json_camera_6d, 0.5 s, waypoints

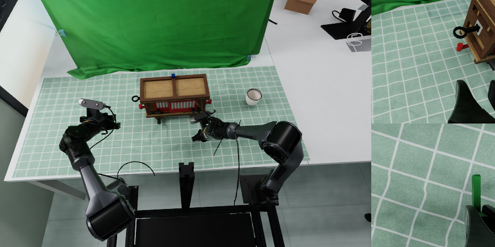R 85 57 1006, -13 18 98, 92 -34 18, 9. L -295 -28 824, 14 -32 93, 98 18 -9, 26. Camera 951, 1 -48 -88
{"right": {"position": [0.085, 0.057, 1.006], "rotation": [-0.362, -0.925, 0.118, 0.923, -0.338, 0.182], "gripper": 0.009}, "left": {"position": [-0.295, -0.028, 0.824], "rotation": [0.138, -0.929, -0.344, 0.980, 0.178, -0.088], "gripper": 0.026}}

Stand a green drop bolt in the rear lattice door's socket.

{"right": {"position": [0.115, 0.056, 0.970], "rotation": [-0.807, -0.588, 0.053, 0.590, -0.802, 0.089], "gripper": 0.000}, "left": {"position": [-0.295, -0.028, 0.824], "rotation": [0.138, -0.929, -0.343, 0.980, 0.178, -0.088], "gripper": 0.028}}
